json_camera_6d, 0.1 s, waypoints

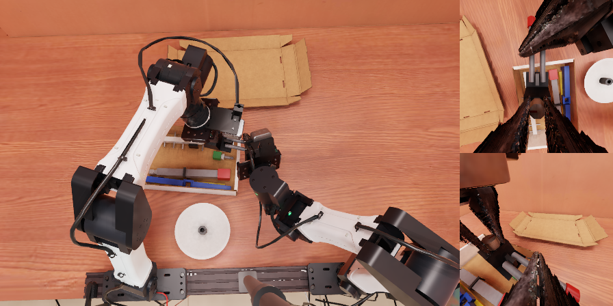R 42 -33 792, -31 -78 54, 95 -28 14, 0. L -38 -43 782, 32 37 87, -21 92 -32, 20. Camera 885, -1 -33 -95
{"right": {"position": [0.042, -0.033, 0.792], "rotation": [-0.041, -0.553, -0.832, 0.950, -0.280, 0.139], "gripper": 0.000}, "left": {"position": [-0.038, -0.043, 0.782], "rotation": [0.922, 0.081, -0.378, -0.212, 0.924, -0.318], "gripper": 0.020}}

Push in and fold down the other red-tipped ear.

{"right": {"position": [0.059, -0.021, 0.815], "rotation": [-0.106, -0.591, -0.800, 0.957, -0.280, 0.080], "gripper": 0.000}, "left": {"position": [-0.032, -0.038, 0.781], "rotation": [0.904, 0.066, -0.423, -0.223, 0.916, -0.334], "gripper": 0.000}}
